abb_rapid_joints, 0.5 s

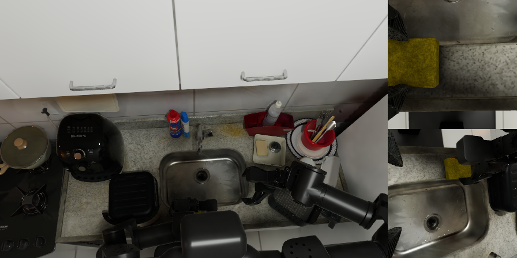R joints -62 -85 78 -140 -46 40 32, 302 -171 188, 8 53 -85, 99 -15 0, 91. L joints -22 26 -80 -117 -75 81 -98, 233 50 17, 0 -6 -100, -100 2 0, 65. Camera 40 38 1377, 42 -2 -91, -6 -100 0
T_ROB_R: MoveAbsJ [-62.3,-84.8,78.0,-140.3,-45.6,40.3,31.6], vmax, fine, tool0;
T_ROB_R: g_MoveTo 90.7;
T_ROB_L: MoveAbsJ [-22.5,25.7,-79.6,-117.2,-75.3,80.6,-97.7], vmax, fine, tool0;
T_ROB_L: g_MoveTo 64.8;

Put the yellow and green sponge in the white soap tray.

T_ROB_R: MoveAbsJ [-62.4,-84.9,77.9,-140.5,-45.7,40.5,31.6], vmax, fine, tool0;
T_ROB_R: g_MoveTo 90.1;
T_ROB_L: MoveAbsJ [-22.2,25.3,-79.5,-116.7,-75.8,80.5,-98.2], vmax, fine, tool0;
T_ROB_L: g_MoveTo 90.2;
